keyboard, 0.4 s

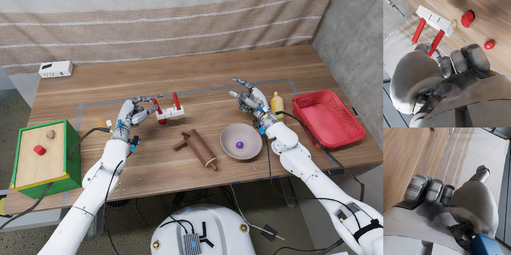R 155 686 620, -97 -6 25, -22 -35 -91, 95, tips -63 -111 233, -62 -224 231, -20 -142 134, 1 -143 131, 21 -149 124. L -136 681 545, 81 37 46, -56 24 79, 11, tips -60 155 216, -61 175 217, -32 149 122, -11 150 120, 9 157 113. Camera 850, 0 84 54, 100 0 0

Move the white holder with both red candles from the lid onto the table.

L> d38 f12 w23 i1 e3 j2 x11
